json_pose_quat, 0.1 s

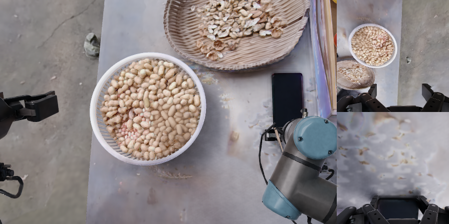R 393 -222 6, 21 0 -98, 0 100 0, 78. L 372 268 426, 48 -1 -88, -1 100 -2, 88. Camera 197 -59 1021, 24 14 -96, 3 -99 -14
{"right": {"position": [0.393, -0.222, 0.006], "rotation": [0.105, -0.001, 0.994, 0.000], "gripper": 0.078}, "left": {"position": [0.372, 0.268, 0.426], "rotation": [0.248, -0.005, 0.969, -0.007], "gripper": 0.088}}

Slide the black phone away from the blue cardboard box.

{"right": {"position": [0.392, -0.213, 0.007], "rotation": [0.107, -0.001, 0.994, 0.000], "gripper": 0.037}}
